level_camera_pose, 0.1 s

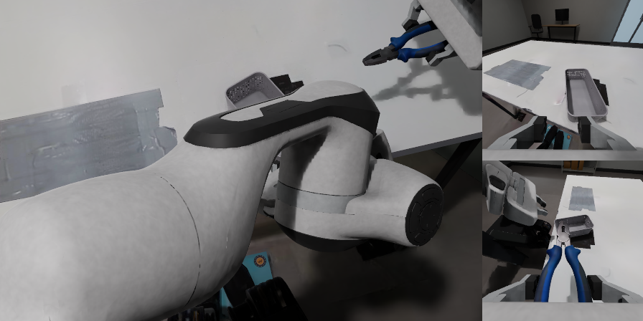R 278 641 555, -45 87 -17, -37 -1 93, 58. L 75 723 392, -43 67 60, 82 2 57, 37. Camera 837, 0 88 47, 100 0 0
R570660389455587483463499593058 L519681348457567560582502557037

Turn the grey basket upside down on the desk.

R570660389455588482463501593018 L519682349457567561582500558037
